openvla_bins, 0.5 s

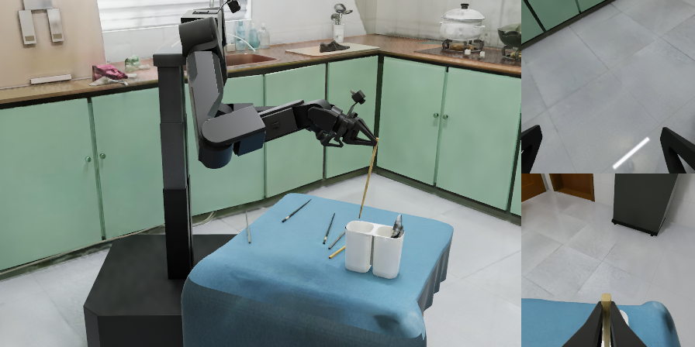R 300 -85 1642, 84 50 -22, -41 31 -86, 6. L 305 -135 2399, 82 49 29, 2 48 -88, 99. Base. Camera 856, 0 -94 -34

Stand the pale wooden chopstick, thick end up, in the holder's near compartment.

128 170 144 127 130 126 0 128 128 128 128 128 128 252 128 128 128
